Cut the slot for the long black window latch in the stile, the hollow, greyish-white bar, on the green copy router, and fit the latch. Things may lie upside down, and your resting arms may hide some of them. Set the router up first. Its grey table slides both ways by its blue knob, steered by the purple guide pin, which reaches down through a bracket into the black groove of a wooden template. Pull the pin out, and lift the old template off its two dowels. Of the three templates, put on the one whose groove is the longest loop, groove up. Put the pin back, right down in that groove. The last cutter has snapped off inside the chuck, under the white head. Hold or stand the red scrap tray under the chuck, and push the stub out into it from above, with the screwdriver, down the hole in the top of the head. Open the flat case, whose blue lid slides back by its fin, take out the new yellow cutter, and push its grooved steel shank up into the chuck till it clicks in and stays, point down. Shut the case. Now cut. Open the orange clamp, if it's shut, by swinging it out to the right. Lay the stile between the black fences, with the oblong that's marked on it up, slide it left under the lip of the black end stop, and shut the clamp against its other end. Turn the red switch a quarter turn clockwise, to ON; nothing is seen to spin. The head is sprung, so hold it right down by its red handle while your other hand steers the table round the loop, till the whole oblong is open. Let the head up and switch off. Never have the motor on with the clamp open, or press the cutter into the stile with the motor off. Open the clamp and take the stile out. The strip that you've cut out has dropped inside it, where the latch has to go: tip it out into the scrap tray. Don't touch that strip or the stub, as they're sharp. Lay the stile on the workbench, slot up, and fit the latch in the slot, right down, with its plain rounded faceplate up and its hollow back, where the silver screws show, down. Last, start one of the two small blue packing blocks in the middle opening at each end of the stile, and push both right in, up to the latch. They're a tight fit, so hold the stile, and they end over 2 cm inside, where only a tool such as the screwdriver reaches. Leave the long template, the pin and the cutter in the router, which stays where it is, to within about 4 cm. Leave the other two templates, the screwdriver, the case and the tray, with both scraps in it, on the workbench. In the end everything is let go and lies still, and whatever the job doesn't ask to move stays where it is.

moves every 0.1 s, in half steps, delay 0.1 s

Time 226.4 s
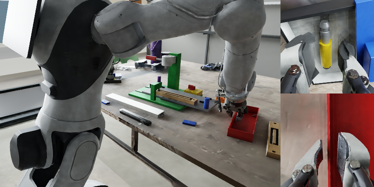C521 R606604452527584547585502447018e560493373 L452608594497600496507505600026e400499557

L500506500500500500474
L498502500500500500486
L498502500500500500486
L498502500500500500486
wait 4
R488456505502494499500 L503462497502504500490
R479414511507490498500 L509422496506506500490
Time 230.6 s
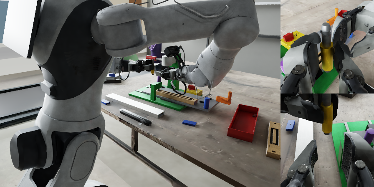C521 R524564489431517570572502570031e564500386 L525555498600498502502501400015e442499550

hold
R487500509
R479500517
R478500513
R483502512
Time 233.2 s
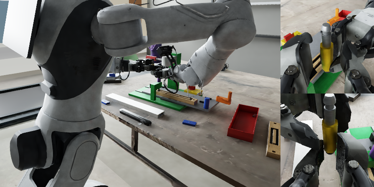C521 R517564496431517571572502570015e565501391 L525554498600497502502501400033e442499550

hold
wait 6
R515498491 L470500505
R532498481 L440500510
R578504485 L445510548499494498540
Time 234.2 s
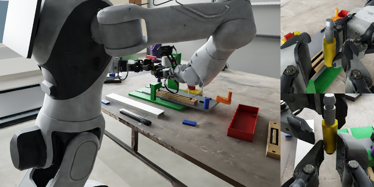C521 R518564494431517570571502570015e565502390 L521554498600497501501501400035e440499551

R614512491500500498490 L464514580499490496540e418512529
R625528513 L477518599501488494531e408514529
R614536531500500498490e506542559 L481520607501484494513
R573550564e500556589 L484520605501486494505
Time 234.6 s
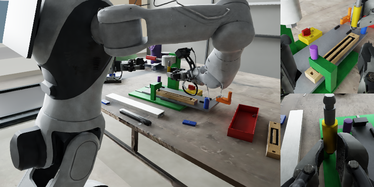C521 R541568495429517569570502572015e565506397 L513557516599492509509501400079e424501556

R539562592 L483518601502488492500e429514511
R501564603500498500490 L490508564503492497500e440518508
R490562605 L495506528
R479554600500498500490
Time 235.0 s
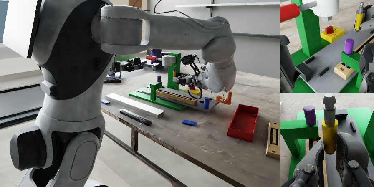C521 R545580515429518569570501572015e561518417 L511559529598489514514501401080e415503558

R475548593
R468526568 Le484510500
R462508546 Le481512501
R480498524
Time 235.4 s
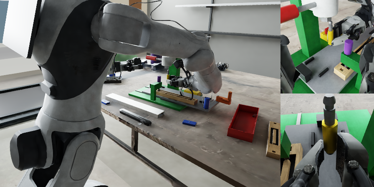C521 R539586529429518568570501572015e554527431 L511559529598489514514501401080e414504558

R492496508
hold
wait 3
R502498499
R502496499500500502490
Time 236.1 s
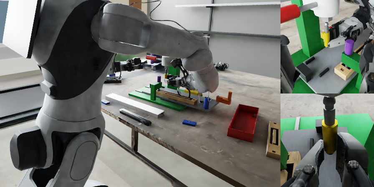C521 R538586530429518568569501572015e553527432 L511559529598489514514501401080e413504558

hold
hold
R500490500
R500482500
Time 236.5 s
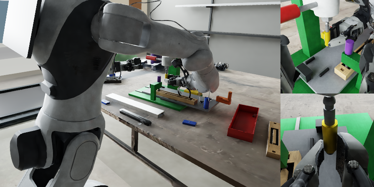C521 R538585530429517568569502572015e554527432 L511559529598489514514501401080e413504558

R502478500
R500478500
R500478500
R500478500e505472503
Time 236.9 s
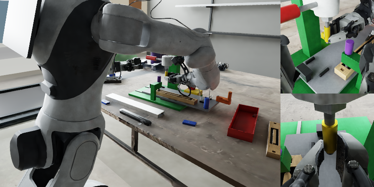C521 R538582530429517568569502572015e555524430 L511559529598489514514501401080e413504558

R500478500e505472505
R500482500
R500480500
R500480500
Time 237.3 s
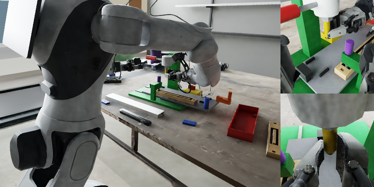C521 R538577530429518568569502572015e556519430 L511559529598489514514501401080e413504558

R500484500
R498484501
R498484501
R498484501
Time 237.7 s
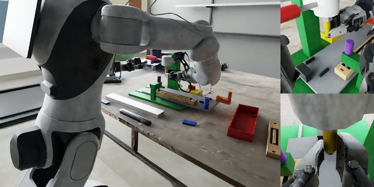C521 R538578530429519568569502572015e557518430 L511559529598489514514501401080e413504558

R500500500500500500490
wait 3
R500498500500500500521
R500498500500500500521
R500500500500500500517
hold
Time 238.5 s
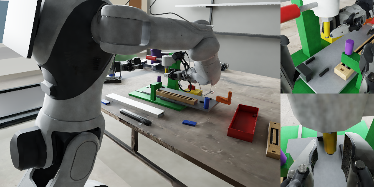C521 R538577530429519568570501572034e557518430 L511559529598489514514501401080e413504558

hold
hold
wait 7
L486512546485482509484
L472524594472466520484
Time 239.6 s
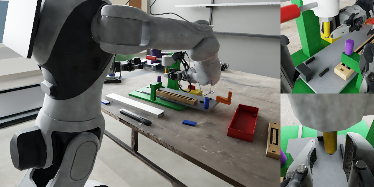C521 R538577530429519568570502572035e557518430 L510561533598493519519497402074e409503558

L466524611469460523490
L468518612471460524500e420486490
L469518608469460523500e423490487
L466516611470458521500
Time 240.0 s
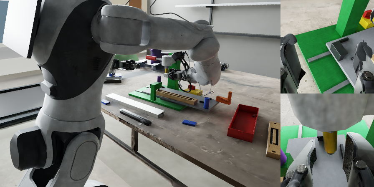C521 R538577530429519568570502572035e557518430 L503568554589516543545484412064e397501557

L464514604472458522500
L460514601472460522500
L455514596472460522500e462496486
L447514596474458522500e469498490
